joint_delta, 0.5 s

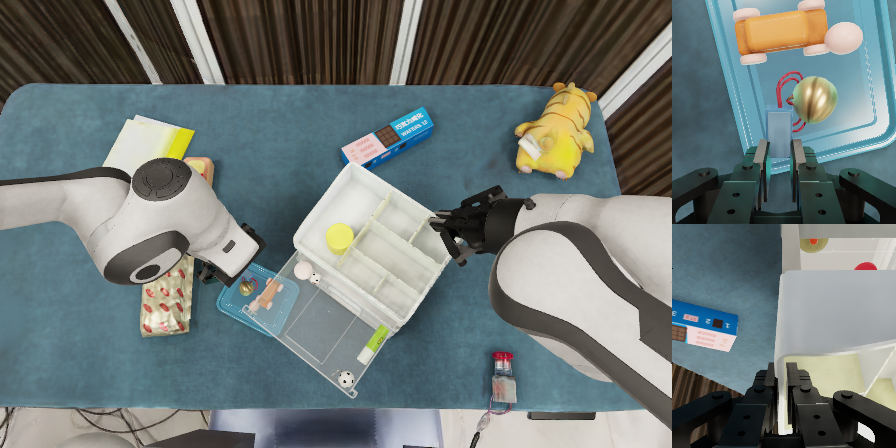R joints 45 -33 -43 -162 28 158 56, 432 -153 242, 34 54 -77, -85 53 1, 5. L joints 78 41 -72 -148 61 139 33, 393 193 36, -7 -8 -99, -83 56 1, 12. Camera 192 -17 845, 35 3 -94, 7 -100 -1

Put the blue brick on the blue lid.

R496501502497501510504495 L489507505508522500471488
